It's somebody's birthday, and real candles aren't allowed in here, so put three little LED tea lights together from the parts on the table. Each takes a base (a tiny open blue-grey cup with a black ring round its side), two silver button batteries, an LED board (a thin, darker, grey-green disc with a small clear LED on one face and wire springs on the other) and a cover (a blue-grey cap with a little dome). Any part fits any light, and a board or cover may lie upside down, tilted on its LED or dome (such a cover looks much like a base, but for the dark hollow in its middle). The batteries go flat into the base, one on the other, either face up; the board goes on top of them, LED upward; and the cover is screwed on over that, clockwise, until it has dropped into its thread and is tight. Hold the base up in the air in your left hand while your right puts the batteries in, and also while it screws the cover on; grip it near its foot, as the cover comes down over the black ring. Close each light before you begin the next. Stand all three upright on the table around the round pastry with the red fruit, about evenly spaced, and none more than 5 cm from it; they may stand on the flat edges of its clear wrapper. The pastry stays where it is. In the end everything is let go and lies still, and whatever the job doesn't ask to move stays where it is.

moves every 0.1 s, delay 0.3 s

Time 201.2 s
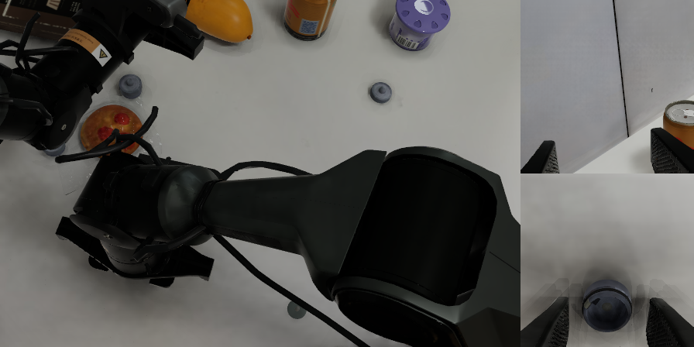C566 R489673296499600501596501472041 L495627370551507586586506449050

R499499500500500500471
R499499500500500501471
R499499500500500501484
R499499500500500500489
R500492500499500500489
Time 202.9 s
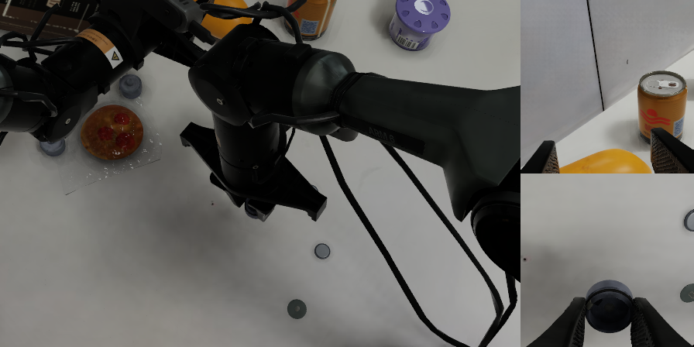C566 R526654312506598481573483434024 L503639368560527576578502437050

R540472528504529512490 L543528478488515476500
R535475528514507504490 L547513473505517481500
R530480527521491497490 L549502469518518486500
R522488521520483492490 L558493460530515494500
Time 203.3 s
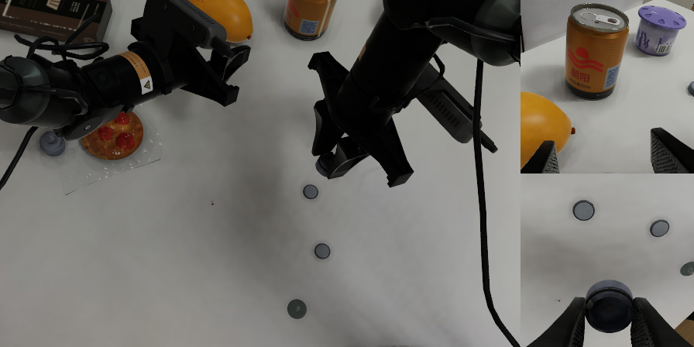C566 R544646322477595480533488406024 L516656362575533557566473430050

R517494515517481490490 L564487453535512499500
R509498508510487493490 L567479449531504502500
R503499503505492497490 L565473450525498502500
R500498501502497499490 L551472461514494500500
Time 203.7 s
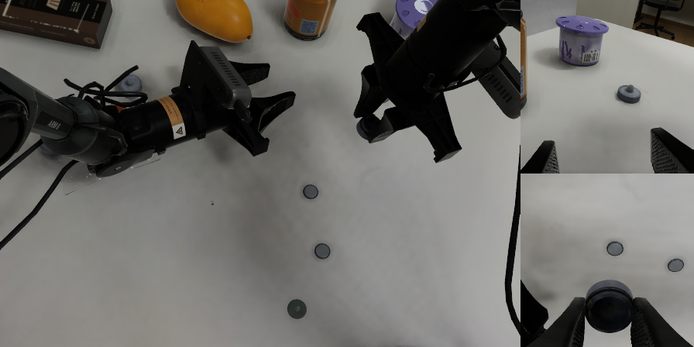C566 R552641330484599498545505411024 L537658346588513546547490412050

R498498500 L538473473506492498500
R498498500 L519481490502493498500
R498498500 L507485502501495498500
R501508501 L501488508501496499500
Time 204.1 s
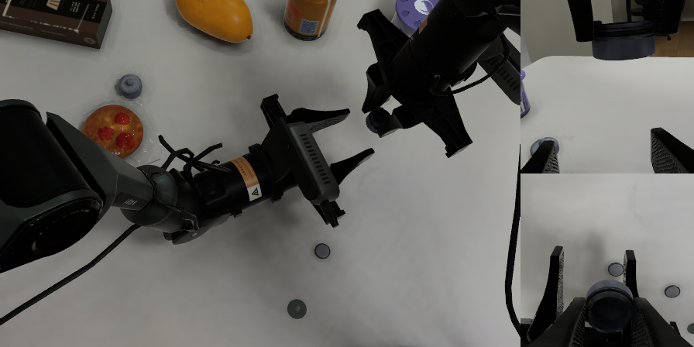C566 R553641330486599499548506413024 L555653330587507549549505413050

R505519502 L500489508502497499500
R506521502 L500489507
R505519501 L501488506
R504512501 L501490504
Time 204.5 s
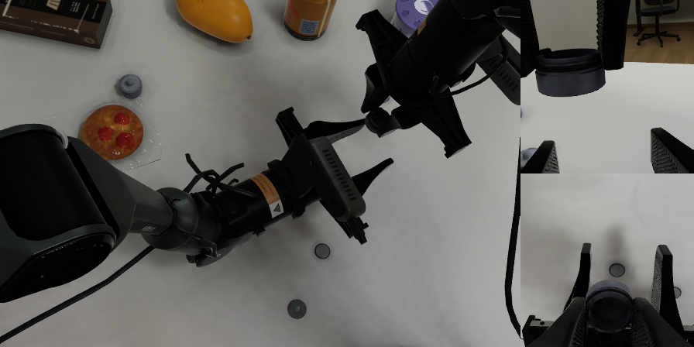C566 R553644330486599501550508414024 L556652331585507551551504414050

R502507501 L500493503
R501504500 L499498502
R501504500
R501504500
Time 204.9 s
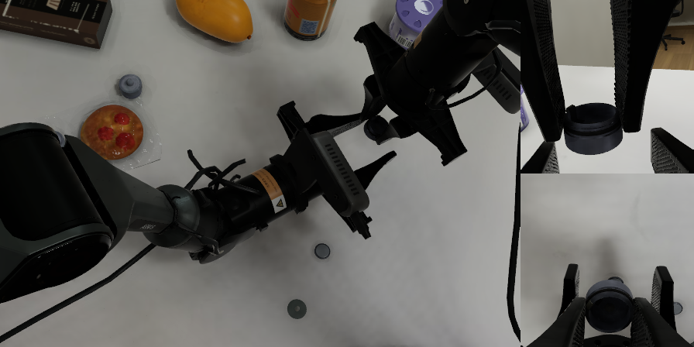C566 R554646331486599501550508414024 L556650332585505552552505415050

R501504500
R501503499
hold
hold
hold
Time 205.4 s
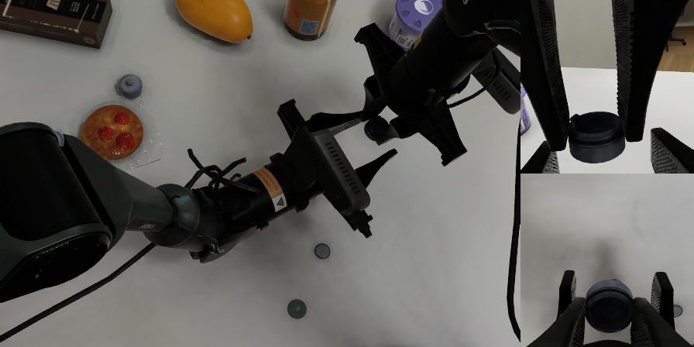C566 R554647331487599501550507414024 L556649332585505552552505415050

hold
hold
R500500498
hold
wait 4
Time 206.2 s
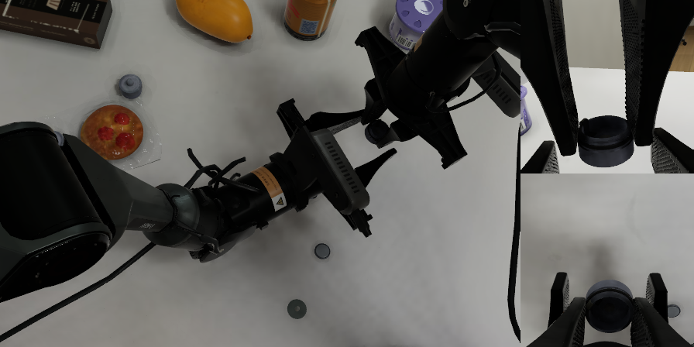C566 R555648330487599500550507414024 L556649332585505553552505415050

hold
L500500500499500500460
L500500500499501500460
L500500500500501500473
L500500500500500500483
L500500500500500500484
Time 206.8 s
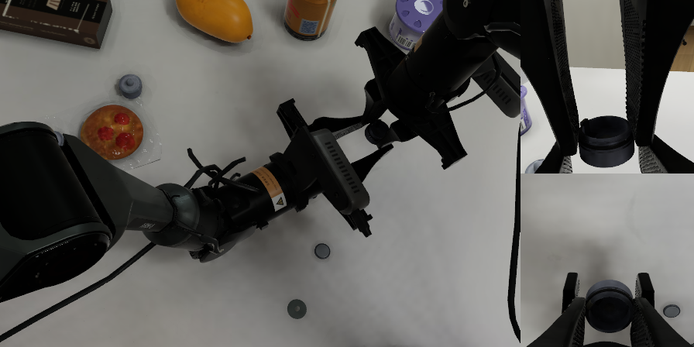C566 R555648330486599500550507414024 L556649332585505553552505415026

L500500500500500500483
R500499500500499500514
R500499500500499501511
R501496500500499500506
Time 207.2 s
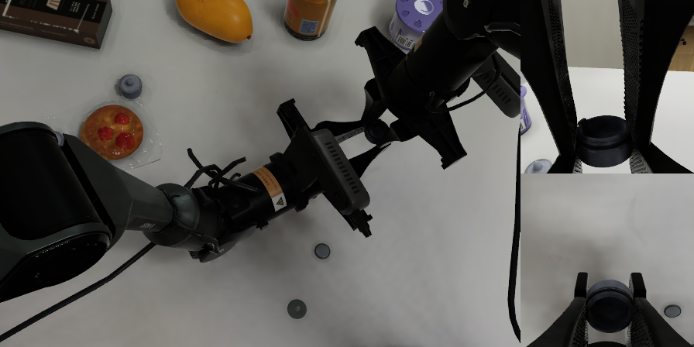C566 R555648330486599500550507414024 L556649332585505553552506415026

R501492500
R503486501
R503480501
R503484501 L483504499497498502490
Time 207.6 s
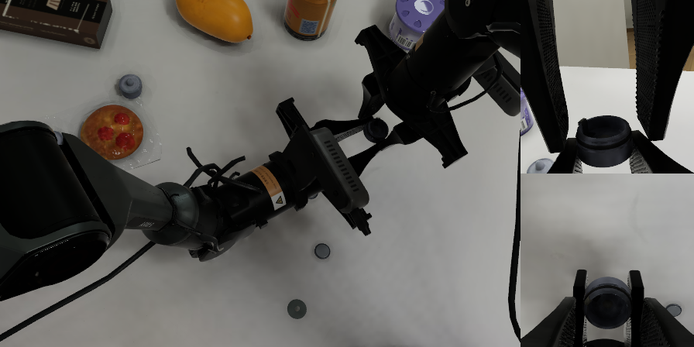C566 R554647330486599501550508414034 L556649332585505553553506415026

R503491500 L465508500494496505490
R503497500 L444491508494492504490
R502498500 L432469517495489501490
R502498500 L432446525500487497490
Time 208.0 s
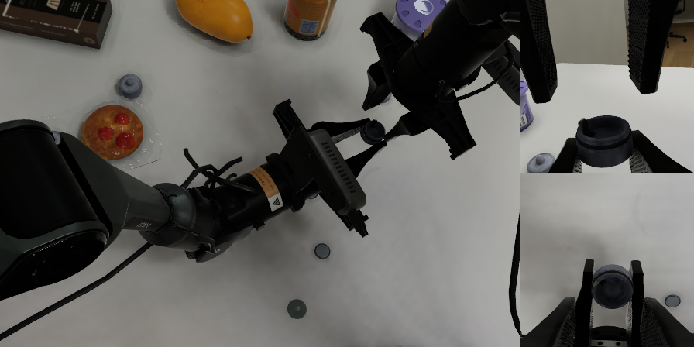C566 R554642331485599501551509414034 L552651331584510553553505415026

R502498500 L436433528504487495490
R502499501 L450441523506489495490
L461453517506492497490
R493514496498504497500 L478476509504495499490
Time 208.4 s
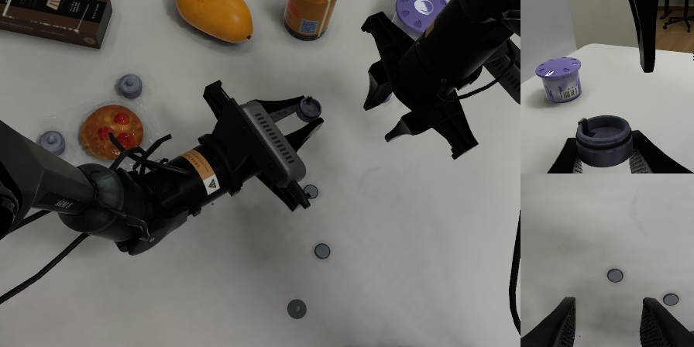C566 R555642330485599501551508414034 L530638337577512563563503422026

R484530491497508495500 L489491504
R469550483497512492500 L496500501
R458565478498513491500 L498501500
R461560480501512492500 L498501501
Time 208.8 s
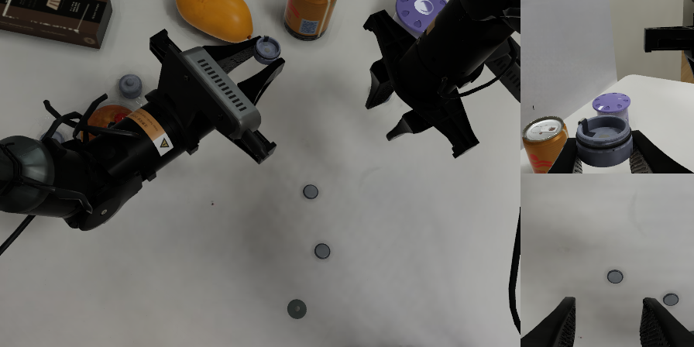C566 R554644329488599499547505412034 L521626341573506568568504427026

R469550484503511494500 L498500501
R482536492503507497500
R492528497502503499500
R497518498
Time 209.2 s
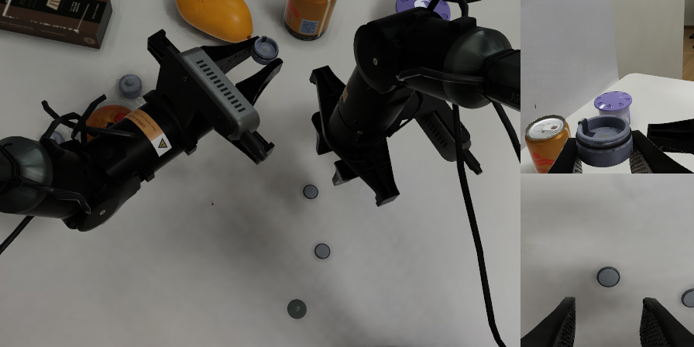C566 R542662322498600499535500406034 L520626341572507569569505427026

R499511497
R499507497
R500506497
R500506496
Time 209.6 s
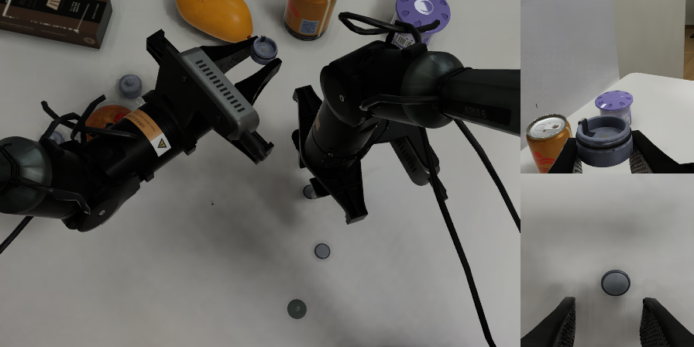C566 R540667322499600502532502405034 L520626341572507569569505428026

R500506496
R500505497
R499503498
hold
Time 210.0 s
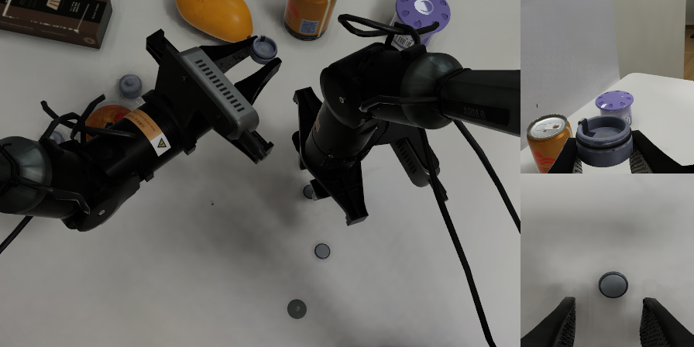C566 R540668322499600501532501405034 L520626341572507569569505428026

hold
hold
hold
hold
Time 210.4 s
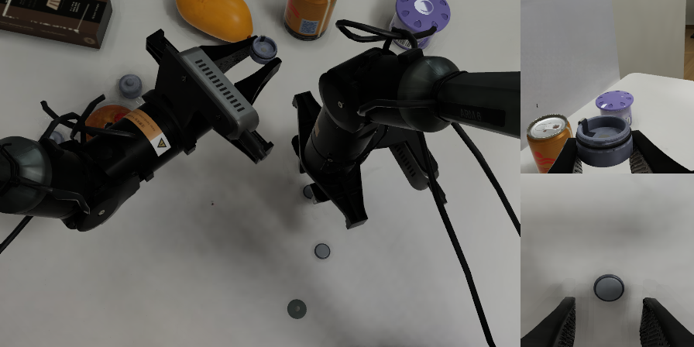C566 R540669321499600501533501406034 L520626341572507569569505428026

R500506500
R499511500
R499515500
R499516500
R500512500
R500509500
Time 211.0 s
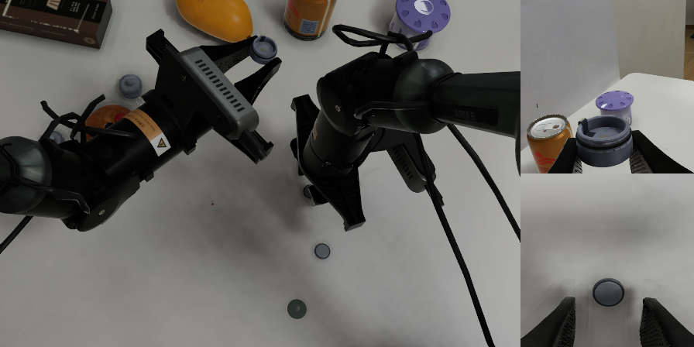C566 R540673321499600501533501406034 L520626341572507569569505428026

R500504501
hold
hold
hold
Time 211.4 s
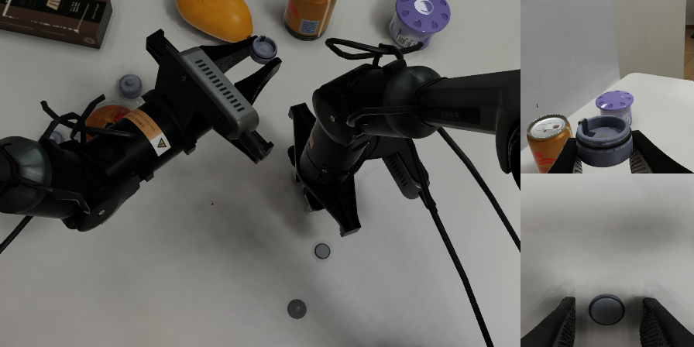C566 R540675321499600501533501406034 L520626341572507569569505428026

R500501501500500500474
R500500501500500500474
R500500501501500500488
R499500501501500500492
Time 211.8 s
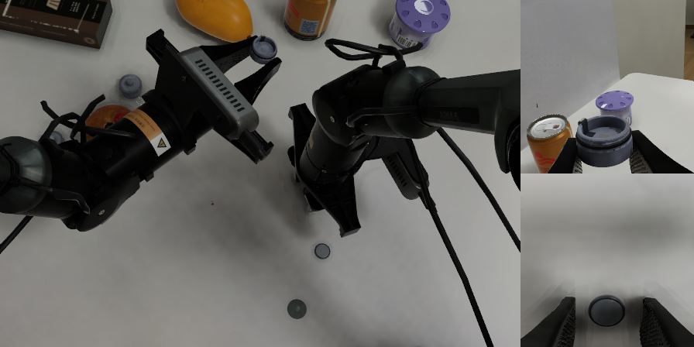C566 R540675321499600501533501406020 L520626341572507569569505428026

R499494501501500500491
R500487501500500500491
R505477502498502501490
R510468505497504503490
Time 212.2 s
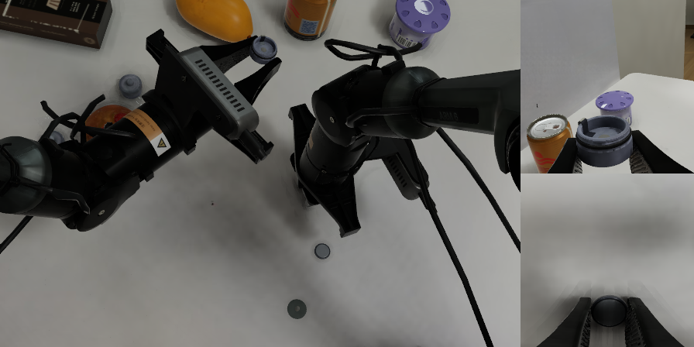C566 R540675321500600501533501406018 L520626341572507569569505428026

R520450507496520505490
R527436508495536507490
R528427510497529507490 L509515497497501501490
R525425510500516507490 L517529495494502501490
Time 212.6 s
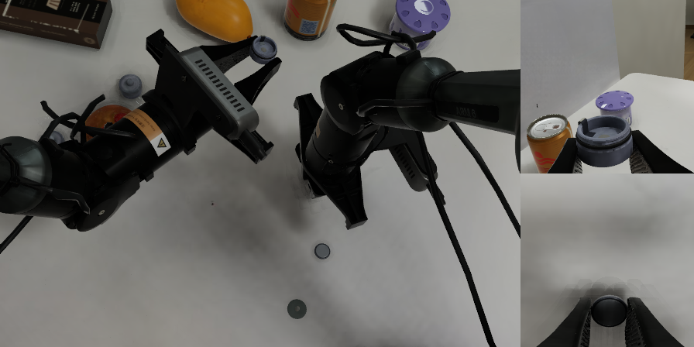C566 R544665324497600500523501403018 L520626341572507569569505428026

R517440508503485506490 L532550491489504506490
R510456507505463505490 L543564488485505510490
R504474504504457504490 L555563485487509513490
R502484502502461503490 L563559482490511514490
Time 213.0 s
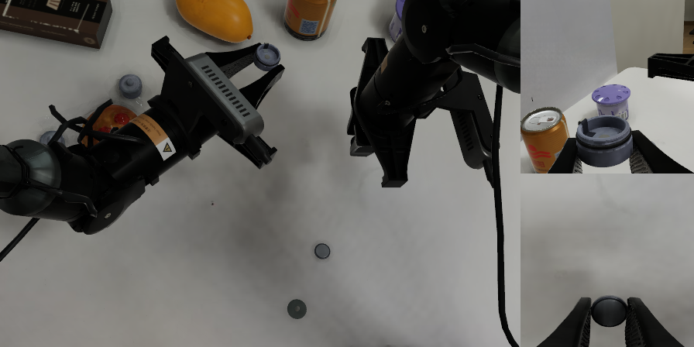C566 R552645329490599503513504401018 L526635340573513567567503426026

R500490499501477502490 L562536481500512504490
R499493498500489501490 L559518480509512494490
R499495497499497501490 L547502483512510487490
R499495497 L537491485512509484490
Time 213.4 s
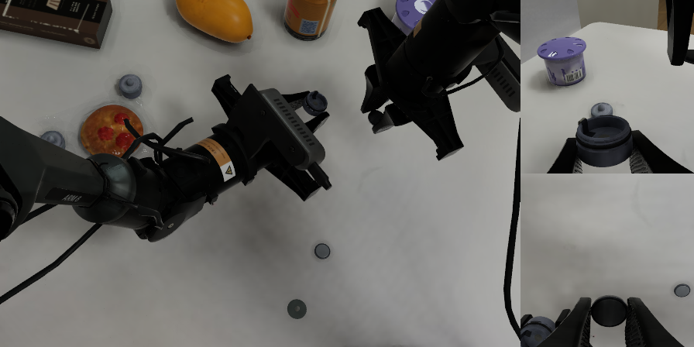C566 R552641331487599502548508413018 L542650337577526559560502420026

R502501498 L522491489508506489490
R505507499 L512494492504504494490
R506508499 L507500494501502498490
R505509499 L506502495
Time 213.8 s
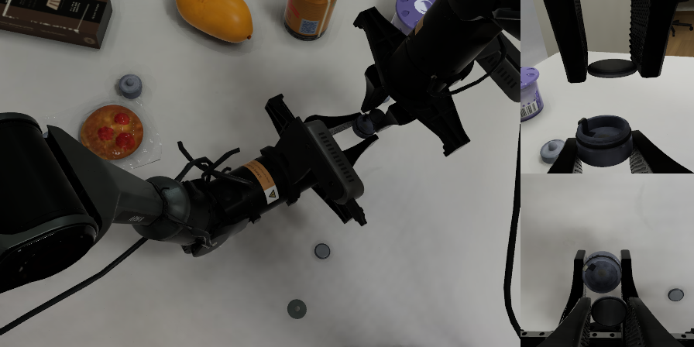C566 R553641331487599502550508414018 L554649333584507554554506416026

R502505500 L506503495
R501502500 L505503495
L504503496
L502502498
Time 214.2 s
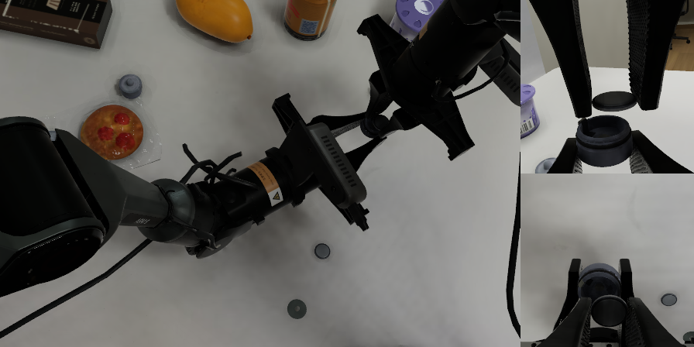C566 R554643330487599500551507414018 L555649333584506553553506416026

L502501499
hold
hold
hold
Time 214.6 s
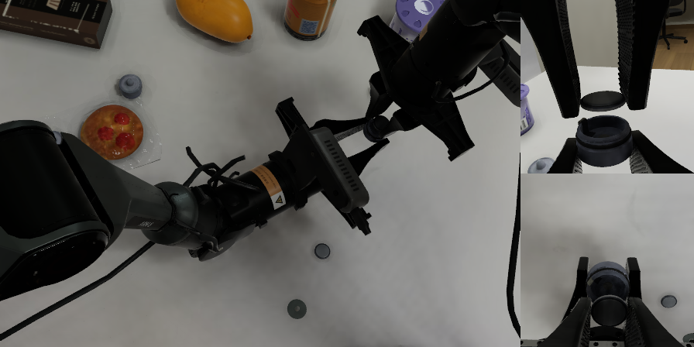C566 R554643330487599500551507414018 L556649332585506553552506415026

hold
hold
R501503502
R502506503
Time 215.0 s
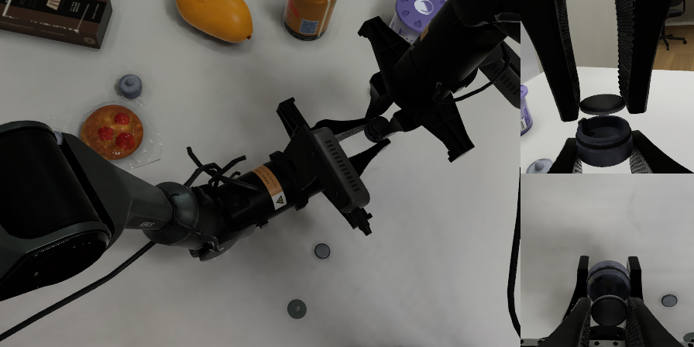C566 R554643330486599500550507414018 L556649332585506553552505415026

R502507503
R501507502
R500505501
R500504500
R500503499
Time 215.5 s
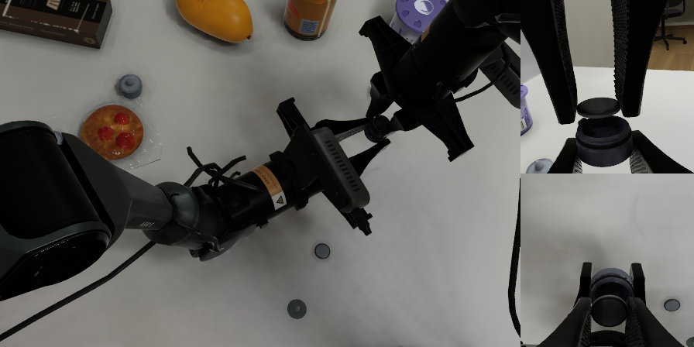C566 R555645331486599501550508414018 L556649332585506553552505415026

R500502499
R500502500
hold
hold
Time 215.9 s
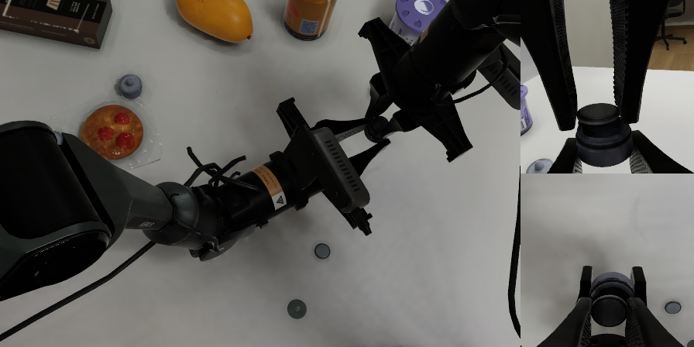C566 R555645331486599501550508414018 L556649332585506553552505415026

hold
hold
hold
R500499500500500500514
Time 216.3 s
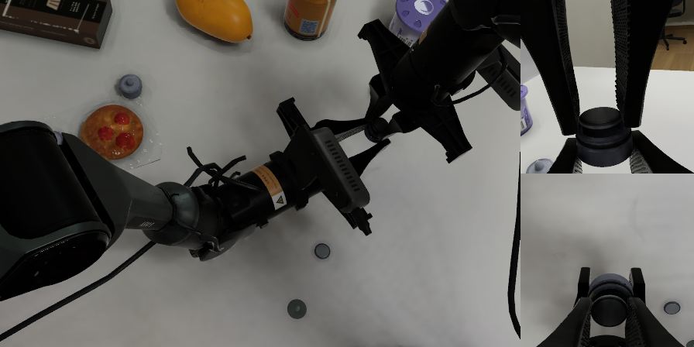C566 R555646331486599500550507414018 L556649332585506553552505415026

R500499500500500500508
hold
hold
R501494500
R502488500
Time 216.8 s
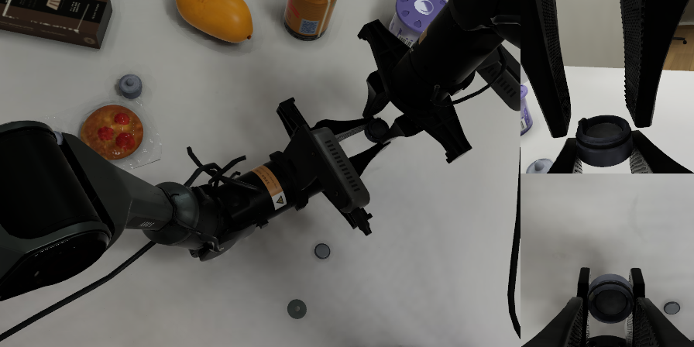C566 R555646331486599500550507414026 L556649332585506553552505415026

R502489501500501500507 L500506507488497497490
R501491499500500500507 L500513514477494494490
R501494498 L488511535481490498490
R501496498 L475507554491486504490
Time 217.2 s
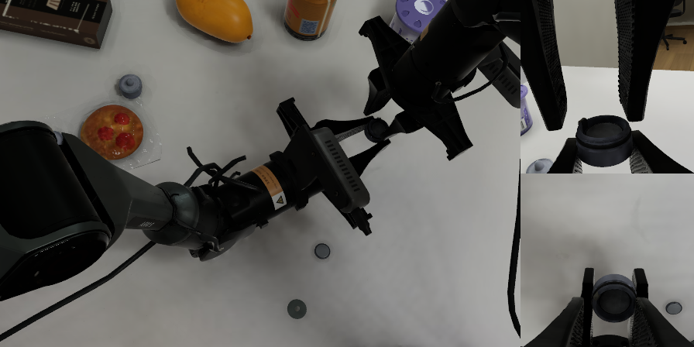C566 R555644332486599501550508414028 L556649332585506553553503415026

R501496498 L458486560506486508490
R501496498 L446465560516488508490
R500497499 L451457545516491505490
R500498499 L460459531511493501490
